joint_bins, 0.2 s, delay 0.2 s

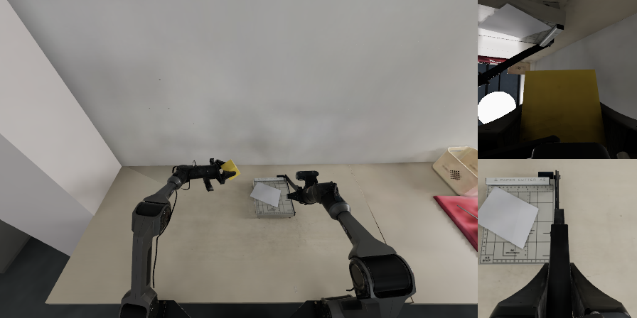R joints 5 85 -61 -1 40 5, 374 -269 147, 48 2 -87, 1 -100 -1, 18. L joints -10 134 -104 -86 57 -75, 535 38 145, 35 -88 -30, 92 39 -7, 57. Camera -87 -21 863, 69 2 -72, 0 -100 -3

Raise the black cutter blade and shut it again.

129 136 146 125 101 131 34 128 128 128 128 128 128 118
